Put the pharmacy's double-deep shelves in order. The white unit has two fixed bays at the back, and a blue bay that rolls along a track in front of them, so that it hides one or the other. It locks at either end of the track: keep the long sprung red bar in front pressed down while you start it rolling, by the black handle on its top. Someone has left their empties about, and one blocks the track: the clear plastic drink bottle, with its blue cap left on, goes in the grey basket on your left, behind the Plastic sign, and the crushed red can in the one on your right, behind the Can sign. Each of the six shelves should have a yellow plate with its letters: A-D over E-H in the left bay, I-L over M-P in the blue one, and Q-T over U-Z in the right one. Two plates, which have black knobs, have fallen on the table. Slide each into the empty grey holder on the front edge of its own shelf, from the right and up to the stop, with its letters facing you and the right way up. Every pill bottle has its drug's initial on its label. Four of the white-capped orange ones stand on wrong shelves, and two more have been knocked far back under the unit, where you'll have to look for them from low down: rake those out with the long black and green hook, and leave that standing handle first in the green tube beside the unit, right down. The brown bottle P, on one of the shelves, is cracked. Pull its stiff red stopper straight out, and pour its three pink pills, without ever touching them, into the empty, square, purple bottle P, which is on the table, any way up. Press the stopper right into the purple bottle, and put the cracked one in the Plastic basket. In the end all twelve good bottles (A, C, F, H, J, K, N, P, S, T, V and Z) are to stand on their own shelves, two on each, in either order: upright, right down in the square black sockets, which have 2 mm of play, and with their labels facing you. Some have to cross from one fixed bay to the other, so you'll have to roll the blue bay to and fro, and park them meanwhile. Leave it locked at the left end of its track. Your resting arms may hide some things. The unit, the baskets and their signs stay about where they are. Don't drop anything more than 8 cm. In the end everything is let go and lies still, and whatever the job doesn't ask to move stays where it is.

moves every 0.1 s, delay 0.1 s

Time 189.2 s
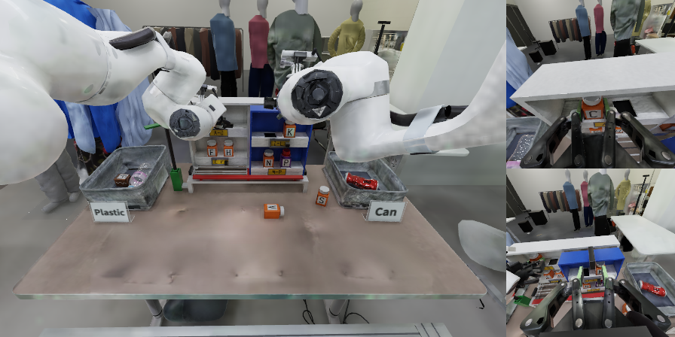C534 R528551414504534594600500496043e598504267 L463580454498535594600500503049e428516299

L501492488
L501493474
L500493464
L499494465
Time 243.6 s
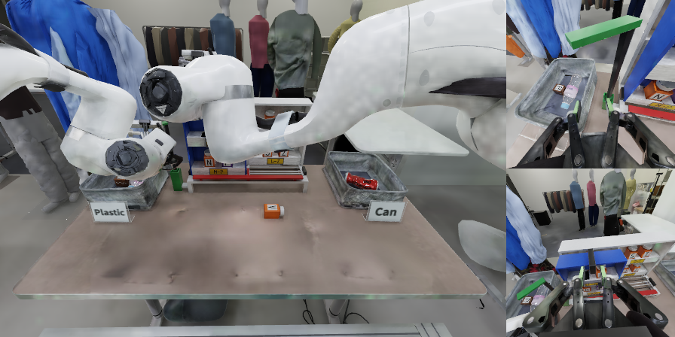C534 R473552414505535593600501494037e577518301 L423601410475554580595500530056e397504272

R531510487494507503500
R534514492493508503500 L514500500
R532513491493507504500 L528501500501502500500
R532513492493507504500 L537501501502503501500
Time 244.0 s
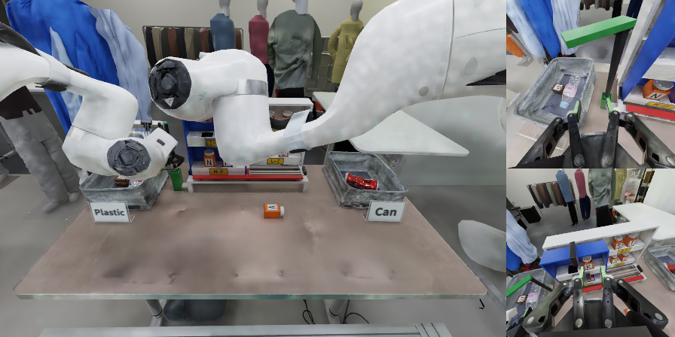C534 R485557410513544589598505483037e582513296 L428601410476554581596500529056e399504273

R532513492493507504500 L535503503503502500500
R531513492493507504500 L533501503502502500500
R531513492494507504500 L534501502502502500500
R532513492494507503500 L534501502502502500500
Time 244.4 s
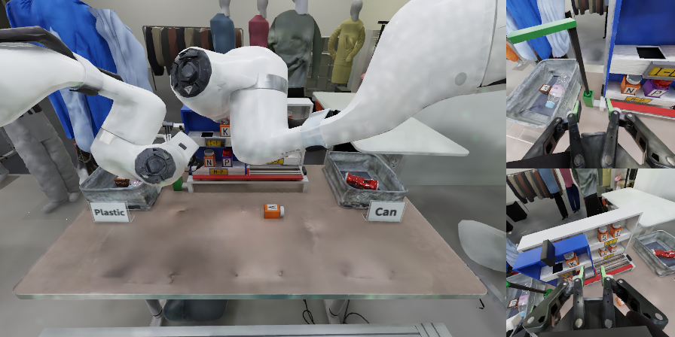C534 R497561408519552583596508473037e586510291 L441602410478551583597500525056e403504276

R532514492493507503500 L535501502503502501500
R531513492493507504500 L535501502503502500500
R532512492493507504500 L535501502502502500500
R532513492493507504500 L534502502502502500500
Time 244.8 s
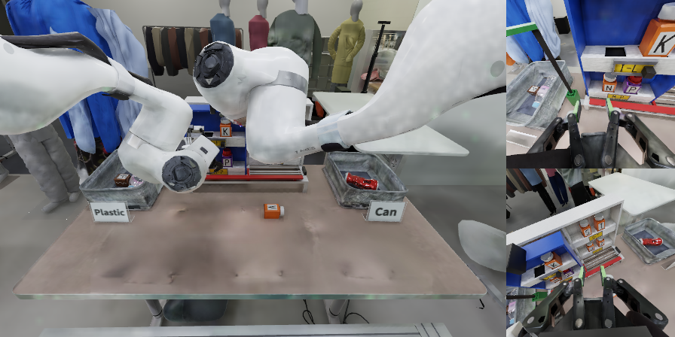C534 R510566405525561575592510462037e590508286 L456602410481548585598499522056e409505279

R531513492493507504500 L534501502502502500500
R531513493493507504500 L535502501502502500500
R532513493493507504500 L534501502502502500500
R532512492493507504500 L534501503503502500500
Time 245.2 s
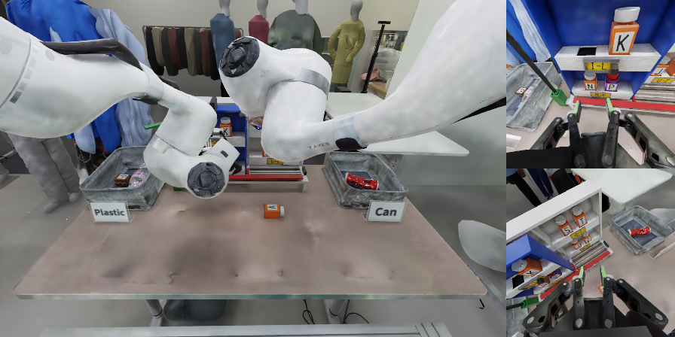C534 R523572402529569566586511450037e593506280 L470602410484546587598499519056e416507282

R531513491493507504500 L535501502503502500500
R531513492494507504500 L536501502502502501500
R531513493494507504500 L535501502502502500500
R531513492493507504500 L534501502502503500500
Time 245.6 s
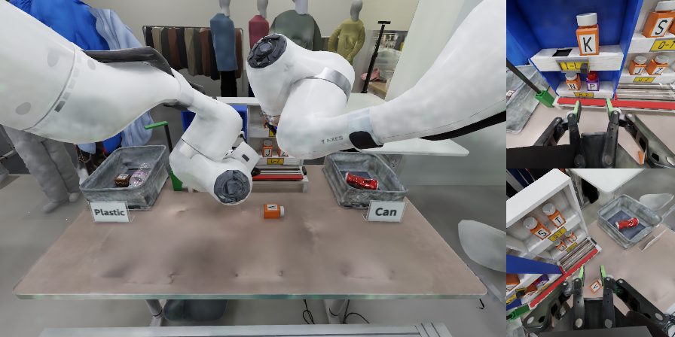C534 R536577400532577556579511440037e595505275 L485603410487543589599499515056e423509285

R530512492493507504500 L534502502502503500500
R531511492493507504500 L536501502503502500500
R531512491493507504500 L536501503503502500500
R531512491493507504500 L536502503502502500500
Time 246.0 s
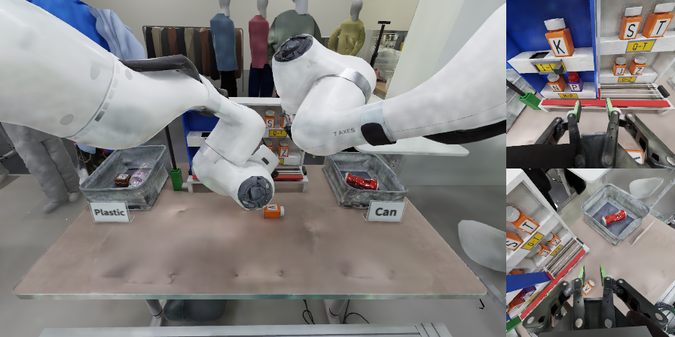C534 R549582397533583544572508431037e597504272 L499603410490540591599499511056e430512287

R531512492493507504500 L534502505502502500500
R531512492493507504500 L534502508502502501500
R530512492494507504500 L534504510503503501500
R517507494497504502500 L521503507
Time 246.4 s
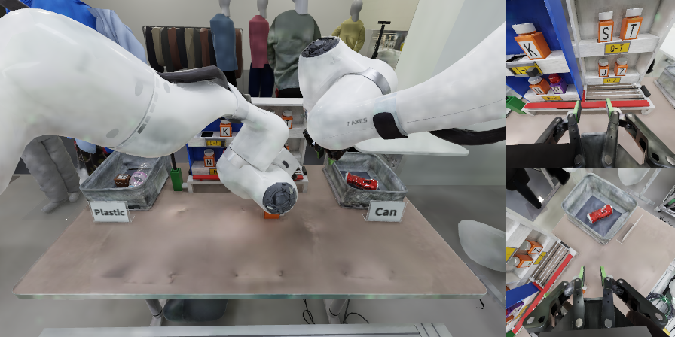C534 R562587395532589532563505423037e599504270 L513604412493538592600500508056e438517290

R515506494497504502500 L513503513
R516507494496505503500 L511502516501501500500
R521508495495505503500 L514505519501502500500
R511504497498502502500 L509506511
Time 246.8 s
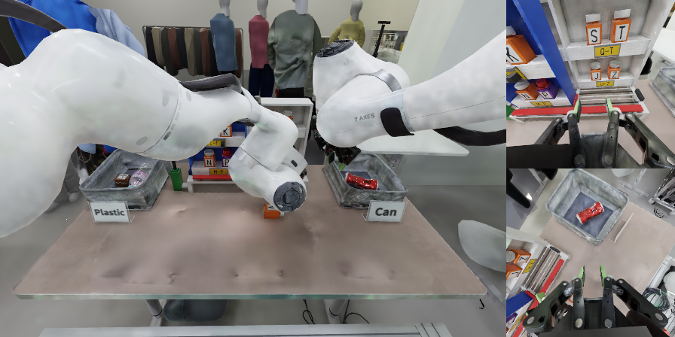C534 R569590393531592525558503418037e600504270 L519605417494536593600500506056e442520294

R507503496498501501500 L504502509501502500500
R508504495498502501500 L502500510
R511504496498503502500 L502503512
R508503498498502502500 L503503510501501499500
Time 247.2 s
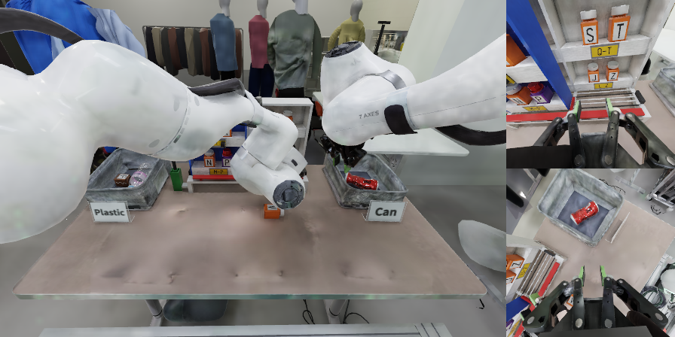C534 R573592392531593522555501417037e600504270 L520606421496536593600500505056e444523296

R507502497 L504502508
R507503497498501501500 L502502508502501500500
R507503497498502501500 L502502509
R506502497 L503503507
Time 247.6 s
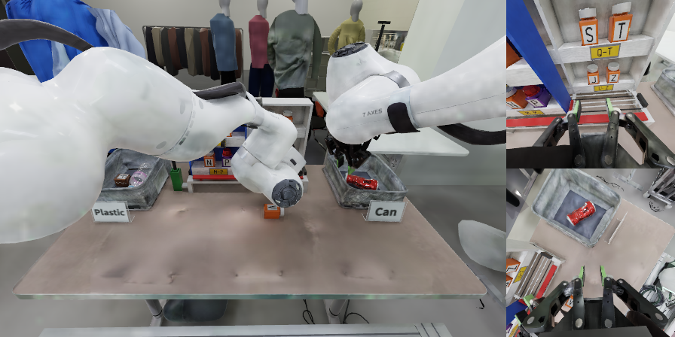C534 R576593391530594519553500415037e601504270 L520607424496535594600500504056e445525298

R503501498 L503501504
R501501498 L502500502
L502500501
L502500501
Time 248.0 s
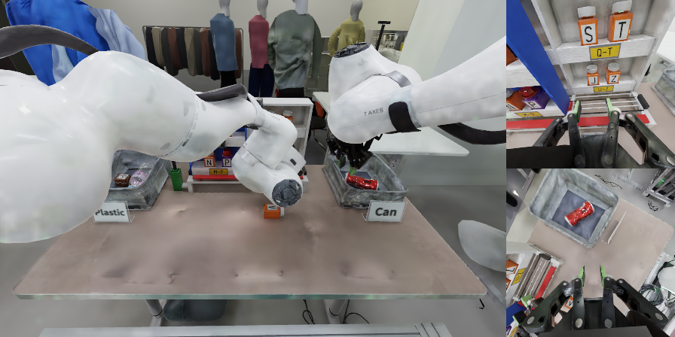C534 R577593391530594518553500415037e601504270 L520607425496534594600500504056e446525299

hold
hold
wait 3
L500502513
L500503525
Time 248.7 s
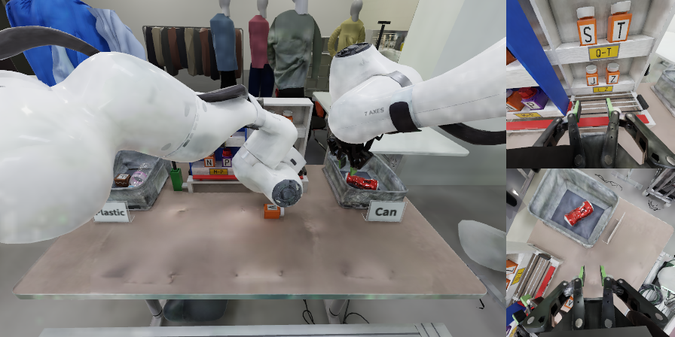C534 R577593391529594518553500415037e601504269 L521607427497534594600500504056e447527300

L499505534
L499504532
L501502530
L501503531
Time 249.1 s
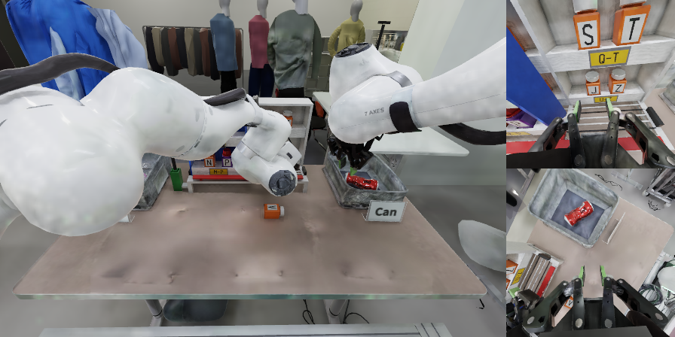C534 R577593391529594518553500415037e601504269 L520609439497534594600500503056e448533306

L500504529
L500504526
L501502521
L501503520
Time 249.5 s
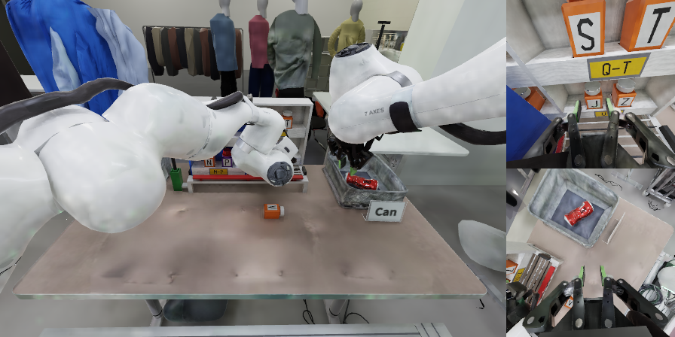C534 R577593391529594518553500415037e601504269 L520610450497534594600500503056e450540312

L500503515
L500502511
L500500505499500500460
L500500502499500500460
